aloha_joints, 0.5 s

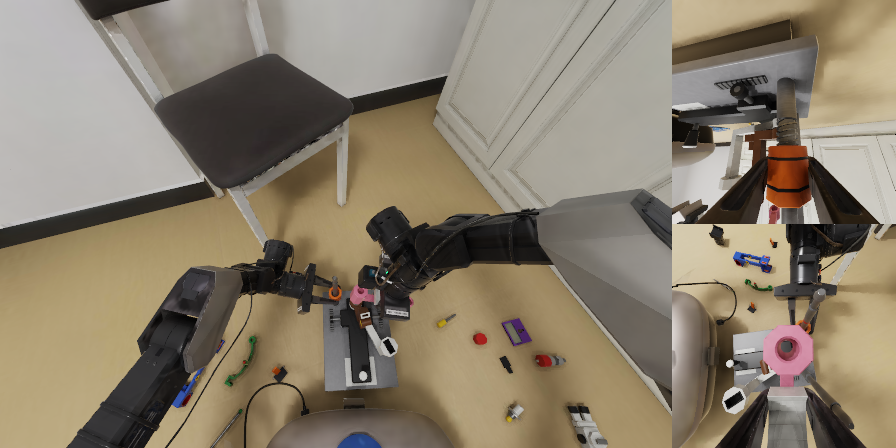R joints 35 134 -102 28 -5 -55, 366 -50 292, -3 21 -98, 100 -8 -5, 30. L joints -15 171 -133 9 -61 -105, 407 43 166, -10 -92 -37, 99 -11 1, 32. Camera 230 40 823, 51 0 -86, -1 -100 0
[-0.254, 2.989, -2.328, 0.164, -1.059, -1.824, 0.33, 0.615, 2.344, -1.781, 0.483, -0.088, -0.959, 0.31]

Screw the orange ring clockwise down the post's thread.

[-0.252, 2.990, -2.334, 0.174, -1.057, -1.822, 0.45, 0.615, 2.344, -1.781, 0.483, -0.088, -0.959, 0.14]
